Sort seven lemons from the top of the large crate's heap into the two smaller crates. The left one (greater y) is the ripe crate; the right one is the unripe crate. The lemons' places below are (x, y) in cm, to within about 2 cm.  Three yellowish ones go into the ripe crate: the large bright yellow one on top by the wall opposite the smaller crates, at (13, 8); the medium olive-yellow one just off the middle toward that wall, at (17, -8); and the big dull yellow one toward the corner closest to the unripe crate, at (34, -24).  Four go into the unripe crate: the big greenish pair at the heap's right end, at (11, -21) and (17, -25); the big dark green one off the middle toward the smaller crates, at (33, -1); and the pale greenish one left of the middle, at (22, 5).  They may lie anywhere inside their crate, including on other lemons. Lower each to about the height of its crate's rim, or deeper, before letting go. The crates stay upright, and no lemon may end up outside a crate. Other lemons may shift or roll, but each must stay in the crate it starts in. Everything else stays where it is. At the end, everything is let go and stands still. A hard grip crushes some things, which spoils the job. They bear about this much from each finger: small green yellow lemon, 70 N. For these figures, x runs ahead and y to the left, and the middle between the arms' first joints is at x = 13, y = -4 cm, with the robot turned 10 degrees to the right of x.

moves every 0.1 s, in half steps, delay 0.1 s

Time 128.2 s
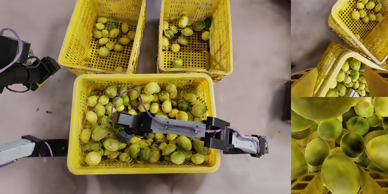C577 R474723255456587480544541580049 L411665308513593534579470554069

R504496498498498498488
R504496498498498498504
R504496498
R502496498
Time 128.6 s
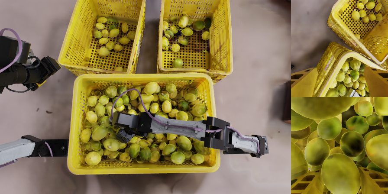C577 R475723255456588480544541580048 L411665308513593534579470554069

hold
hold
hold
R498496500
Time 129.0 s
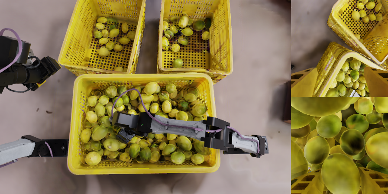C577 R475723254457588479544541580048 L411665308513593534579470554069

R496496500
R496498502
R496498502
R496498504
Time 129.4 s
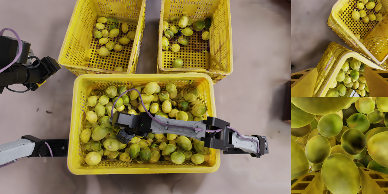C577 R475723254457588478544541580048 L411665308513593534579470554069

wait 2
R509476507
R521454512502500504500
R536414517
R549372523503502506500
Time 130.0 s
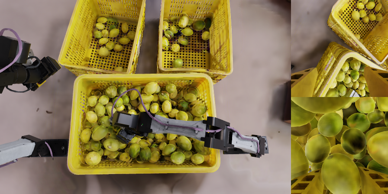C577 R476722254458588478543541580048 L411665308513593534579470554069

R549332533501502510500
R535356525501502512500
R537360525501500510500
R541368530499500508500
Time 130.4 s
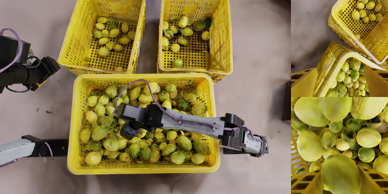C577 R481705260454586479543542580048 L411665308513593534579470554069

R552356543499502508500
R559364550499502510500
R564376560499504514500
R566400560499502512500
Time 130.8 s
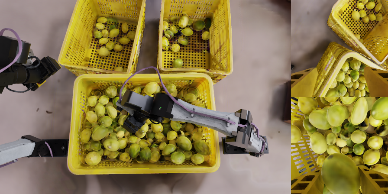C577 R486690267452585479544544579048 L411665308513593534579470554069

R554432537499500508500
R555454533499498506500
R560464538
R567460546499498506500
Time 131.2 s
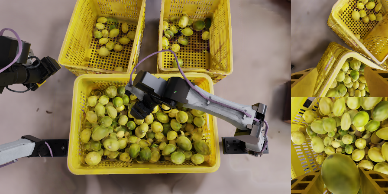C577 R493682278448583480544546577048 L411665308513593534579470554069

R554454537501498510500
R558454542501500510500
R558456542501498512500
R563460548501498512500
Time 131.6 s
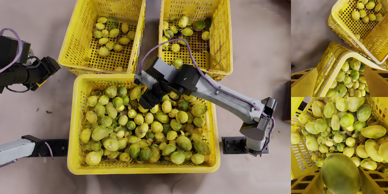C577 R500680288446582481545547576048 L411665308513593534579470554069

R551464531501496510500
R554466539501498510500
R556466539501496510500
R563466544501496510500
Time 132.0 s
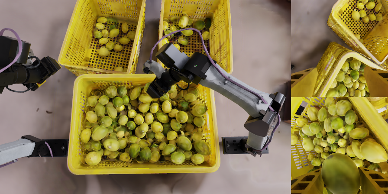C577 R508679298443580482545549575048 L411665308513593534579470554069

R553466529501496508500
R555468533501498508500
R556468535503498508500
R558468542503496510500
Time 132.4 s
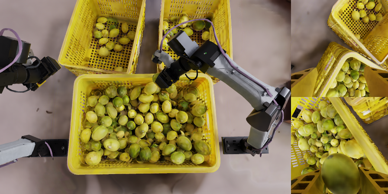C577 R516679307442579483545549574048 L411665308513593534579470554069

R545468530501496510500
R546472538501496510500
R546480542501496508500
R551490547499496506500
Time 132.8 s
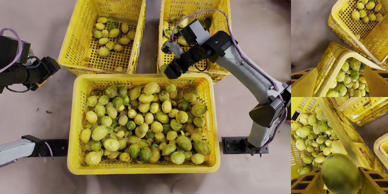C577 R524676317439578485544549575048 L411665308513593534579470554069

R539500532496496504500
R546510536494498503500
R546512538494496503500
R549510547494496505500
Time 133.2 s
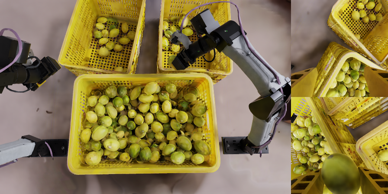C577 R531677326437577487544549575048 L411665308513593534579470554069

R537506533494496505500
R543516530492498503500
R545520530492498501500
R546524540490498503500
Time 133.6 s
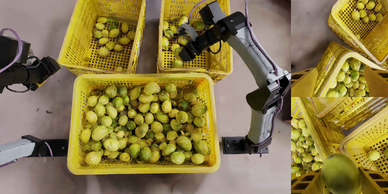C577 R539679336436576488545549575048 L411665308513593534579470554069

R535522527490496503500
R532538519488498501500
R529552509486498499500
R528562515486498501500
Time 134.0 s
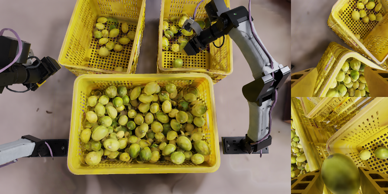C577 R545685344436576488545550574048 L411665308513593534579470554069

R519552508486498501500
R511560505484498502500
R508558501486498499500
R506556501486498499500
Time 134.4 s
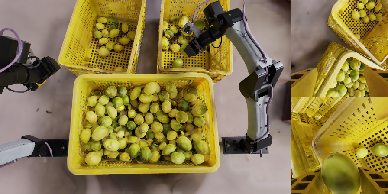C577 R548695347437576484546553572048 L411665308513593534579470554069

R504554500486500499500
R504534498490500501500
R501526492490500501500
R499522492490500501500
